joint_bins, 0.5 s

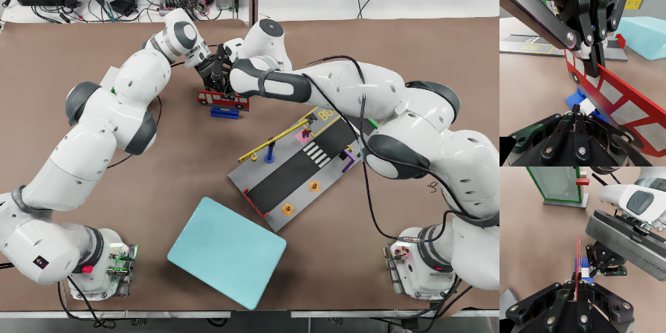R joints 50 49 -5 -73 30 139 -54, 528 112 125, 1 41 -91, 99 -13 -5, 4. L joints -38 71 32 -54 -69 86 134, 569 119 34, -53 -50 -69, -70 72 1, 0. Camera -80 21 1045, 34 1 -94, 0 -100 -1

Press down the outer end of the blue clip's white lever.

128 128 128 129 128 128 128 0 128 128 129 127 128 128 129 1
